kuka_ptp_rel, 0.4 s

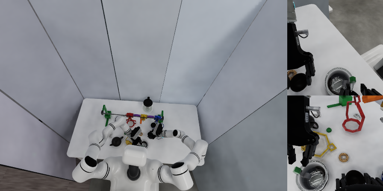R joints 35 86 -145 -67 111 30 -69, 360 -103 63, 22 58 -78, 94 -35 0, 44. L joints -53 -115 110 45 104 80 -83, 254 -15 77, -32 -49 -81, -85 52 2, 22. Camera -103 -35 1409, 54 1 -84, 6 -100 3

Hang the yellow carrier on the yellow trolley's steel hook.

R: PTP_REL {A1 -0.27, A2 -10.92, A3 -8.16, A4 -13.18, A5 -15.43, A6 -11.50, A7 28.35}
R: GRIP(0.1)
L: PTP_REL {A1 -1.31, A2 3.97, A3 2.84, A4 1.71, A5 -4.05, A6 0.67, A7 -5.85}
